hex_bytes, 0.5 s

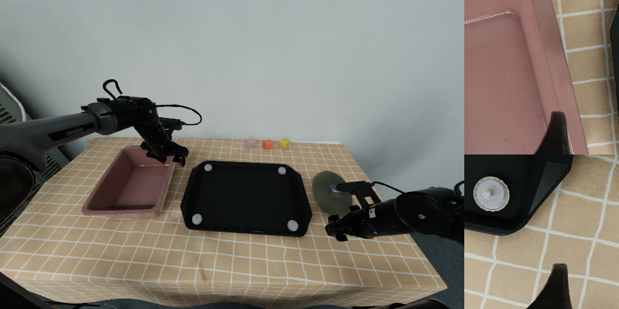R 287 441 190, -3 96 27, 99 -1 14, 64. L -196 399 396, 6 97 25, 97 -1 -23, 64. Camera 534, 0 68 73, 100 0 0

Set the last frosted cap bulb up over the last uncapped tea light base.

done
